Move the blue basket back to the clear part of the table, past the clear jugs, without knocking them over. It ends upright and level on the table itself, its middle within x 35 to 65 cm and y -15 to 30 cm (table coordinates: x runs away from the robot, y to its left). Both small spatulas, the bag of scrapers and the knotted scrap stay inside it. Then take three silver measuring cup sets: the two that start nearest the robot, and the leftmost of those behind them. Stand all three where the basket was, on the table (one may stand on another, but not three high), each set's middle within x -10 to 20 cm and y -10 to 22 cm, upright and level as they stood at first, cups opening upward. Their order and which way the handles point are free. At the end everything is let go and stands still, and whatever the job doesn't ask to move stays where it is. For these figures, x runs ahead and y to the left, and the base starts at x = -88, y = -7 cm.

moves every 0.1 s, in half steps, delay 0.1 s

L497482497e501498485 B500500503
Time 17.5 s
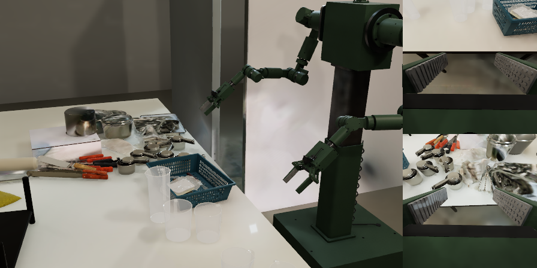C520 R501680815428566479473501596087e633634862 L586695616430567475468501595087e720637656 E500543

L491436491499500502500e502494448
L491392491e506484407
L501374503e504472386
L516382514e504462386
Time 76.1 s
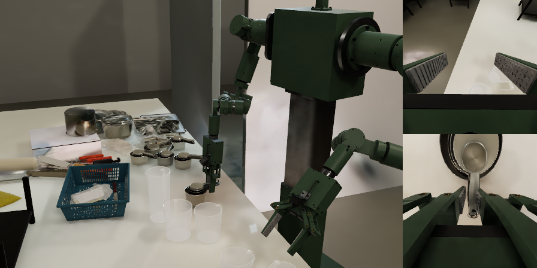C520 R511707639495600497452500588018e531632713 L547662474438568460447501584087e672628512 E500543

R500506500
R502506501
R502506501
R499506502
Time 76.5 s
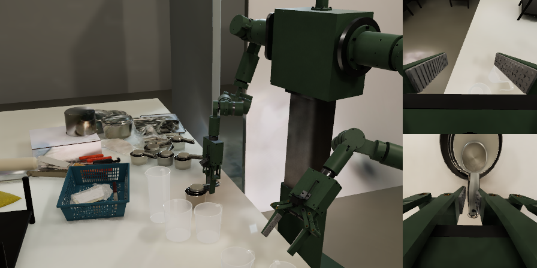C520 R511709639495600497452500588018e531633713 L547662474438568460447501584087e672628512 E500543

R499504502
R500504500
R500506500
R500506500
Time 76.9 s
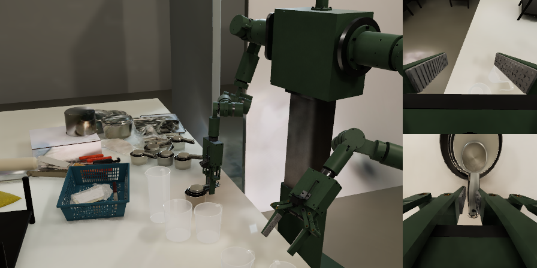C520 R511710639495600497452500588018e531633714 L547662474438568460447501584087e672628512 E500543

R500506500
R500504500
hold
hold
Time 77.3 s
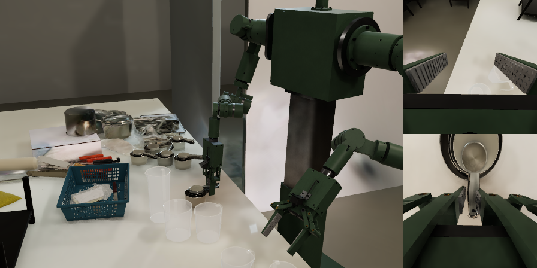C520 R511710639495600497452500588018e531633714 L547662474438568460447501584087e672628512 E500543

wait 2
R500502500501498498525
R500502500501500498525
R500500500500500500523
R502500501500500500508
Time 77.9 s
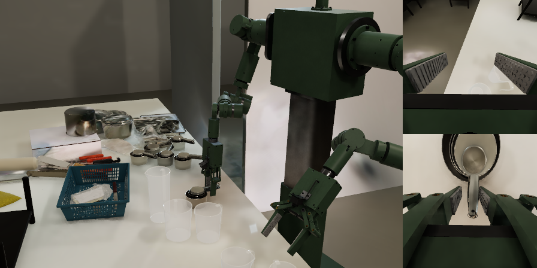C520 R511710639496600498452500587038e531633713 L547662474438568460447501584087e672628512 E500543

hold
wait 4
R500488500
R500476500
R499474497
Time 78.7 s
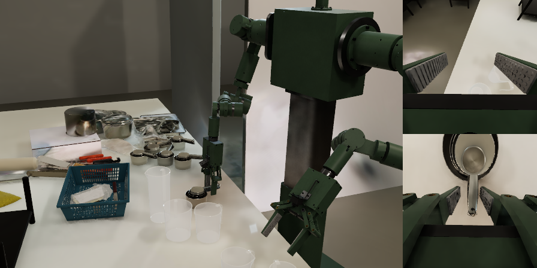C520 R511709639496600498452500587041e531632713 L547662474438568460447501584087e672628512 E500543

R499474497
R500472500
R500472500
R499474497
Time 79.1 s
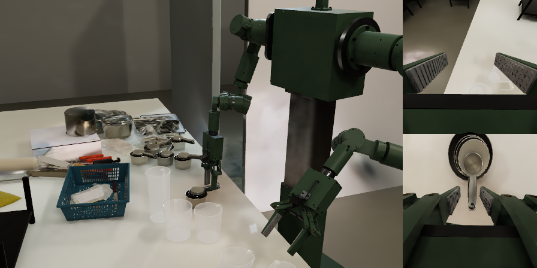C520 R511702639496600498452500587041e530632712 L547662474438568460447501584087e672628512 E500543

R499474497
R500474500
R500474500
R499486497
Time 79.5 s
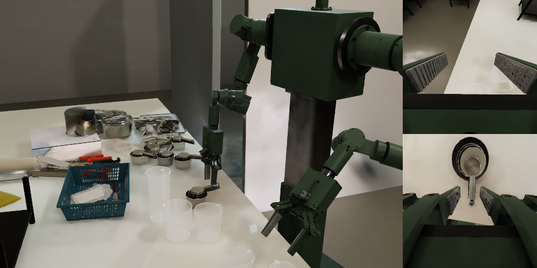C520 R511696639496600498452500587041e529632711 L547662474438568460447501584087e672628512 E500543

R499496497
hold
hold
R500500504e502502504
R498500515498506496500e512506515
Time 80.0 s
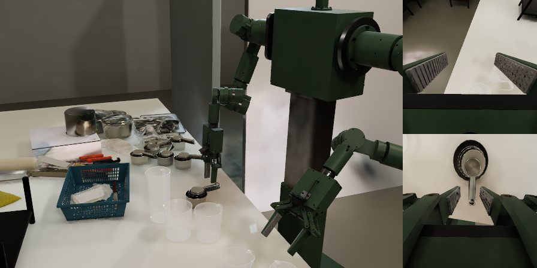C520 R511695639496600498452500588041e530632712 L547662474438568460447501584087e672628512 E500543

R494500532495514492500e524512529
R487500551494520491500e534516544
R482502571492526490500e545516556
R474504595494530491500e554514564
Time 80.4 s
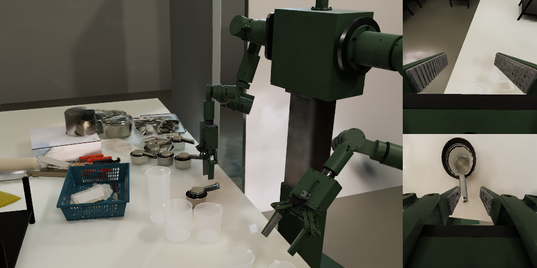C520 R509695647501600493463506593041e535634718 L547662474438568460446501584087e672628512 E500543

R468504619496534495500e560510570
R465502639499538497500e565506573
R467502659503538499500e564500571
R471498668506536501500e565494569
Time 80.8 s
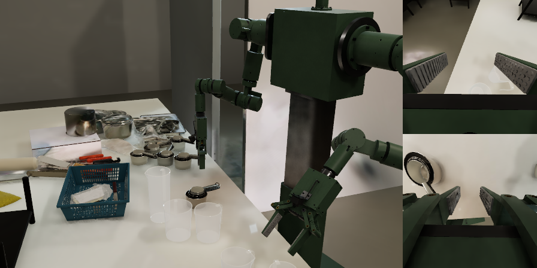C520 R501695674501600491490509599041e548636732 L548662474438568460446501584087e672628512 E500543

R477492672510534504500e560488563
R487486661510530506500e555486556
R494484638511526505500e547486546
R498486605510518504500e531488533
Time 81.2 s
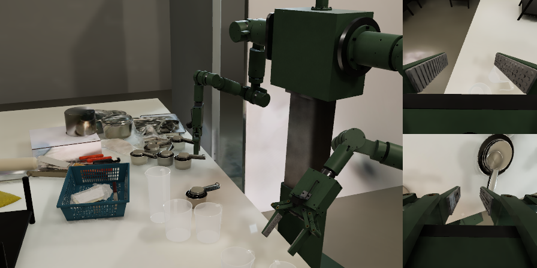C520 R496692713496600499517502599041e560633745 L547662474438568460446501584087e672628512 E500543

R500492561505510503500e521492520
R501498522e507498507
R500500504
hold
